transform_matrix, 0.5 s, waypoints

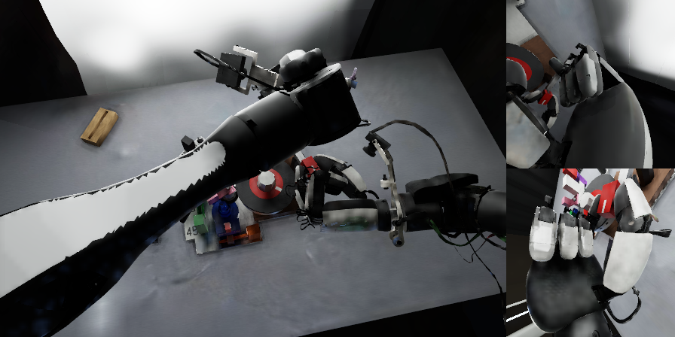R 453 -121 121, 74 24 -63, 33 -94 2, 18, tips 43 95 67, 45 51 72, 27 74 4, 40 74 -9, 51 73 -27. L 505 -41 182, -29 17 -94, 81 -47 -34, 35, tips 35 -103 71, 35 -43 72, 12 -75 5, 24 -77 -10, 38 -77 -26. Camera 224 18 640, 42 -7 -90, -16 -99 0
right matrix: 0.591 0.329 0.736 0.453 0.224 -0.944 0.242 -0.121 0.775 0.022 -0.632 0.121; gripper: 0.018; thumb: 0.043 0.095 0.067; index: 0.045 0.051 0.072; middle: 0.027 0.074 0.004; ring: 0.040 0.074 -0.009; little: 0.051 0.073 -0.027
left matrix: 0.503 0.813 -0.293 0.505 0.864 -0.471 0.175 -0.041 0.004 -0.341 -0.940 0.182; gripper: 0.035; thumb: 0.035 -0.103 0.071; index: 0.035 -0.043 0.072; middle: 0.012 -0.075 0.005; ring: 0.024 -0.077 -0.010; little: 0.038 -0.077 -0.026

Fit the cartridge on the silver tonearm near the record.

right matrix: 0.594 0.327 0.735 0.452 0.221 -0.945 0.241 -0.120 0.774 0.020 -0.633 0.116; gripper: 0.000; thumb: 0.044 0.095 0.067
left matrix: 0.504 0.812 -0.293 0.505 0.864 -0.473 0.175 -0.041 0.004 -0.341 -0.940 0.182; gripper: 0.040
